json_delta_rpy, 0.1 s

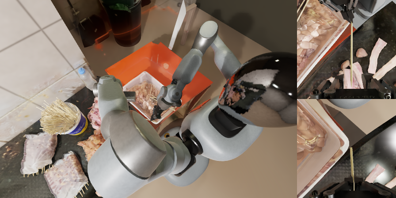R 236 148 104, 3 41 -91, -80 55 23, 3. L 321 249 230, -9 -11 -99, -77 64 0, 31. Camera 54 314 1003, 32 -25 -92, -61 -79 0

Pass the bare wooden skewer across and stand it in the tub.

{"right": {"grip": 0.00}, "left": {"position": {"x": -1.3, "y": -1.4, "z": -6.1}, "grip": 0.30}}
